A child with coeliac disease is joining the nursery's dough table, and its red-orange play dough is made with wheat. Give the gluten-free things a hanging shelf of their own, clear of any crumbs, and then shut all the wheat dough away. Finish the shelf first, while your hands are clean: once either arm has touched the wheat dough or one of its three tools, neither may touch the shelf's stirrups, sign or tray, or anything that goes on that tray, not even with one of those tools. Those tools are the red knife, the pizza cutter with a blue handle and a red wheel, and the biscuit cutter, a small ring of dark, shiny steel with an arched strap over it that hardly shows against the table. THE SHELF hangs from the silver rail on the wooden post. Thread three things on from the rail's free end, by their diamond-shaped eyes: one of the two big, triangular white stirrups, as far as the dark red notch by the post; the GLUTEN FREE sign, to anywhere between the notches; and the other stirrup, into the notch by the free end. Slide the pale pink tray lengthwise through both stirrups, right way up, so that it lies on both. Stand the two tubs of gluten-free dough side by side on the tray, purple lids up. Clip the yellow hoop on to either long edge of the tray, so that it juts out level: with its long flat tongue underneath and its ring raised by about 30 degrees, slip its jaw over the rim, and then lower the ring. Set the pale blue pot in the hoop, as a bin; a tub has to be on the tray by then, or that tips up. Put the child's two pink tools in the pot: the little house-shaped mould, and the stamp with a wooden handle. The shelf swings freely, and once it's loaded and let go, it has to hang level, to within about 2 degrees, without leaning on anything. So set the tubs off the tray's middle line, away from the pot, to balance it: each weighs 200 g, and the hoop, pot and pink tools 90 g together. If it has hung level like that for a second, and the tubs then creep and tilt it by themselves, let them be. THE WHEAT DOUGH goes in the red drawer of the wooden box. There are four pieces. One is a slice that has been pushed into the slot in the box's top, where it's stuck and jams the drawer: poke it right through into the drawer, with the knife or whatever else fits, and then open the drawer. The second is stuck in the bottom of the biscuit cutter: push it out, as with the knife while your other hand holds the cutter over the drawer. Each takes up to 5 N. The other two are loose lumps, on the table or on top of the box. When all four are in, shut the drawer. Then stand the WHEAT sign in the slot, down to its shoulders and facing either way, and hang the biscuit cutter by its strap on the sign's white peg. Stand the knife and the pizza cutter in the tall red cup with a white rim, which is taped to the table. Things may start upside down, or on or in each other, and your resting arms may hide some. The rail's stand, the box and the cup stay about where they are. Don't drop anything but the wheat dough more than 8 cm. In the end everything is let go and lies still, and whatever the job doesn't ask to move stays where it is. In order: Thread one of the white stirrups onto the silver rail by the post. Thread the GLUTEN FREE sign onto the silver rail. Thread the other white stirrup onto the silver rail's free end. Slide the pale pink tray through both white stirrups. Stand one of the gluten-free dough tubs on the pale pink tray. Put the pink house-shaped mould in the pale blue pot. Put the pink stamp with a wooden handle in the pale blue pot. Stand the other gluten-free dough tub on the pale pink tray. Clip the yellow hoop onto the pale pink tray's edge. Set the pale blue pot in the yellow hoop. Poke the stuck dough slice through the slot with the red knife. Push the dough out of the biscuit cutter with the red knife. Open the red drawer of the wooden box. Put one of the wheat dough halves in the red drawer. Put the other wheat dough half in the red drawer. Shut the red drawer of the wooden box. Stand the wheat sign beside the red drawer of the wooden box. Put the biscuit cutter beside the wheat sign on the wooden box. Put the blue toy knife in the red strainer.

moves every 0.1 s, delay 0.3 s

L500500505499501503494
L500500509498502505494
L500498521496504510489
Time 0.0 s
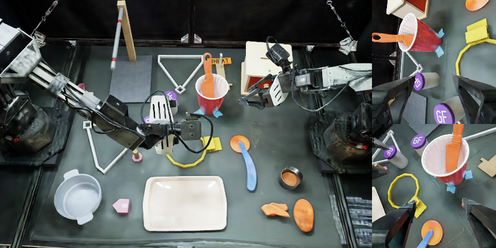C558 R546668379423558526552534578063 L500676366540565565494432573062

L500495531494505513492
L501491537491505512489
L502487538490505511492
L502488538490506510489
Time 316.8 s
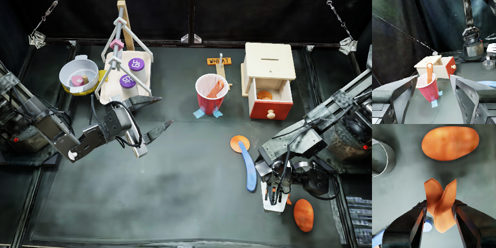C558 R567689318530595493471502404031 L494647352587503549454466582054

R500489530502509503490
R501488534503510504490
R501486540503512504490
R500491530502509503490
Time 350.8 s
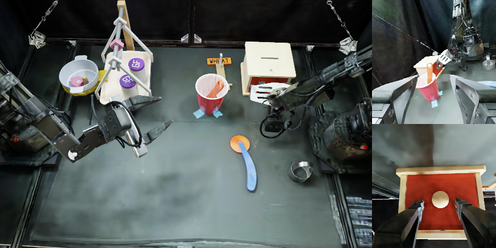C558 R574687401506571570401498511045 L494647352587503549454466582054

R489486487495516516507
R488486488495516516505
R488485491495517515507
R488485493494517515505
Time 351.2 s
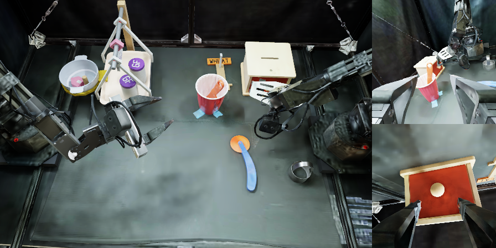C558 R572683397507575566405485527053 L494647352587503549454466582054

R488485495495518515505
R488484496495518515500
R488484496495518515500
R488484498495519515500
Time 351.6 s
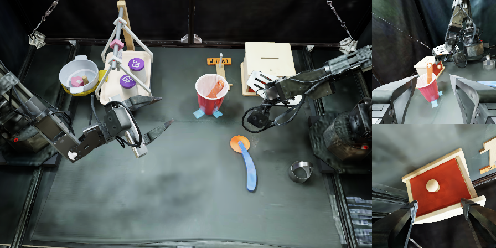C558 R569679395509579561416473548060 L494647352587503549454466582054

R487485500496519514500
R486485500496519514500
R486487501496519513500
R486488503496520512500
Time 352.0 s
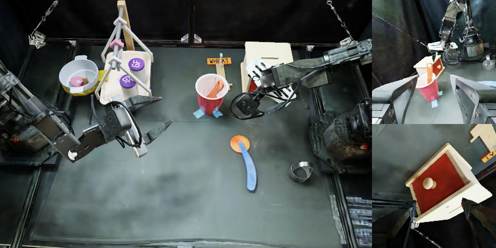C558 R566674396510583555435464567062 L494647352587503549454466582054

R486490504496520511500
R485490505496520512500
R484491506496520511500
R484492507496520511500
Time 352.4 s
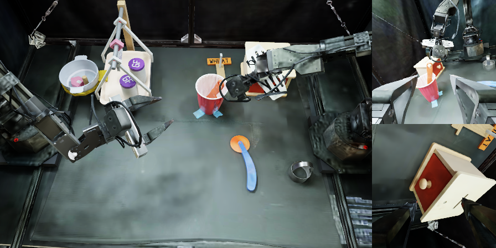C558 R563670398513586549459459582062 L494647352587503549454466582054

R484493507496520511500
R483494508496521511500
R482496509496521511500
R482497510496521510500
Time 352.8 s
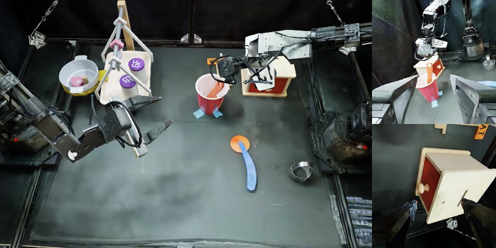C558 R559668402515590541490460591062 L494647352587503549454466582054

R481498511496520510500
R481499511496520510500
R481500512496521510500
R481501512496521509500
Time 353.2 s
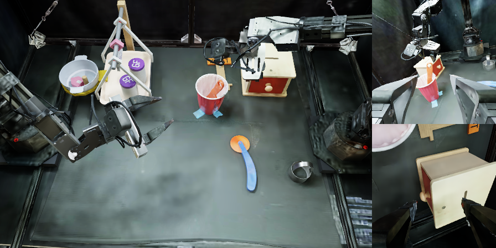C558 R555668406517592534515463592062 L494647352587503549454466582054

R479502513496521509500
R479503512496521510500
R479505512496521510500
R479505513496520509500
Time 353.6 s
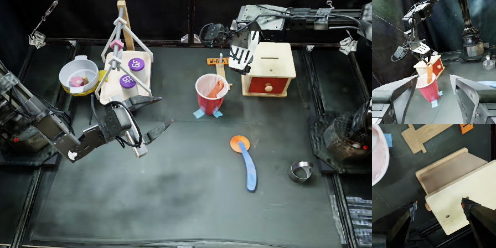C558 R551670412518595525541469586062 L494647352587503549454466582054

R480507513495520509500
R480507512495521508500
R480508512495521508500
R480508511495521508500
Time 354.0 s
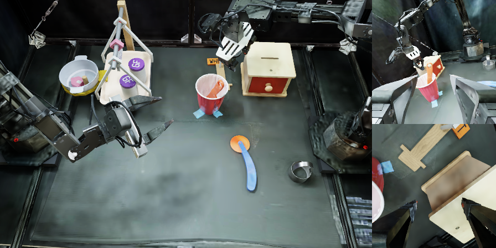C558 R546674417516597516565478573062 L494647352587503549454466582054

R481509510495521508500
R481509509494521507500
R482510507494520507500
R482510507494520507500
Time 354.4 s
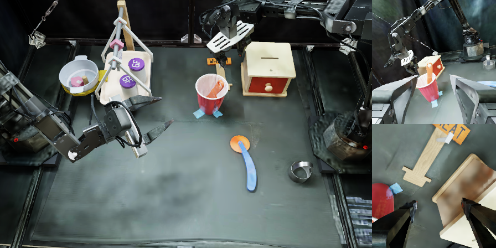C558 R542680422513599505583486554062 L494647352587503549454466582054

R483509505494519506500
R484506504494517505500
R486503502495514505500
R487502501496511504500
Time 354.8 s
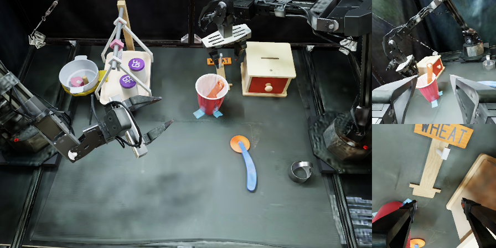C558 R539686426509599494595493531062 L494647352587503549454466582054

R488500500497510504500
R489499500497509504500
R489499500497509504500
R489496500499506503500
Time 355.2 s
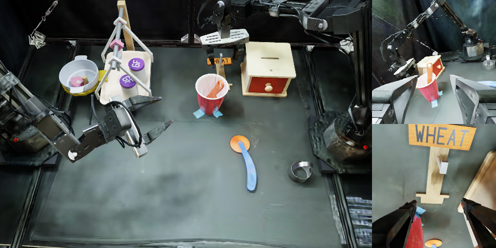C558 R537690427507599485599496516062 L494647352587503549454466582054

R490495500500505503500
R490496499499505503500
R490494499500503503500
R491493499501502503500
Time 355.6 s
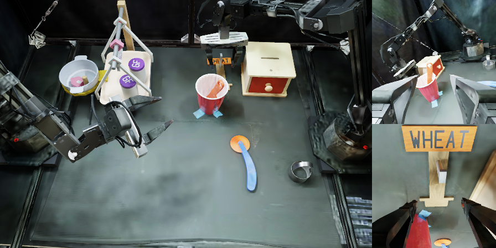C558 R536693427505598481600496507062 L494647352587503549454466582054

R491491498501501503500
R491491498501500503500
R491491498501500503500
R491491499502500503500
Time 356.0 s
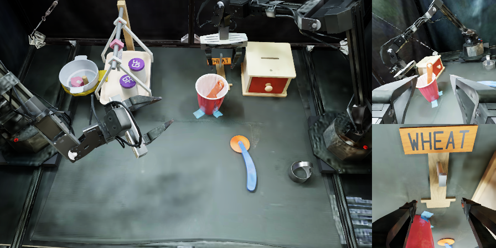C558 R536693427504598480600497505062 L494647352587503549454466582054

R493492499502500503500
R495493499
R495493498
R497494498
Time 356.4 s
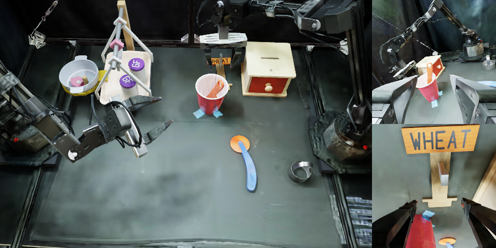C558 R535693428503598480600498504062 L494647352587503549454466582054

R498496498
R499498499
hold
hold
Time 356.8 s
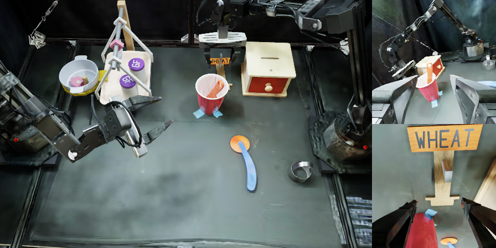C558 R534691427502598481600499504062 L494647352587503549454466582054

hold
R501506499
R501511497
R501518495
R501521493
R502522493
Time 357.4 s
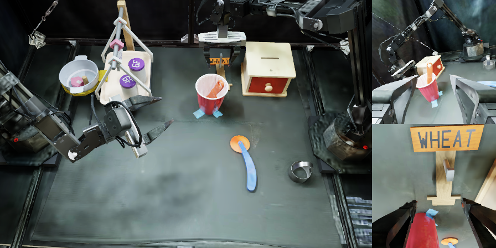C558 R534692427500598482600500504062 L494647352587503549454466582054

R502522494
R503521494
R504521494497499498500
R504520494497499498500
